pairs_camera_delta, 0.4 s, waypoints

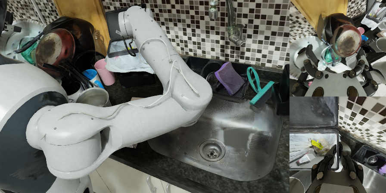R 15 -222 1028, 16 3 99, 98 -14 -16, 6. L -529 -300 1059, 77 -2 64, 57 49 -66, 121. Camera 731, -21 -70 -68

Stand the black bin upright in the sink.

R: position x=-6 y=-16 z=-20 rotation rx=+0.6 ry=-0.3 rz=-0.2 grip=-6
